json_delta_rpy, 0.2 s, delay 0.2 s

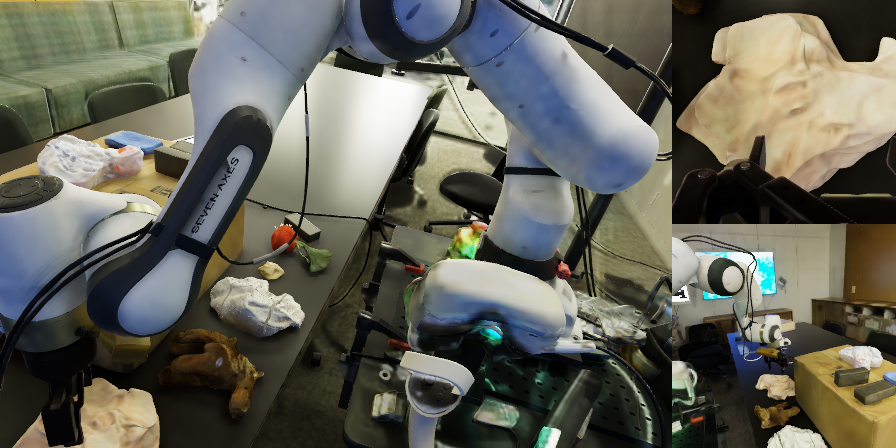R 534 403 123, -1 0 -100, -60 80 0, 88. Camera 177 666 688, 17 -84 -51, -94 -29 16

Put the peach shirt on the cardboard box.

{"arm": {"position": {"x": -1.0, "y": -4.6, "z": -24.4}}}
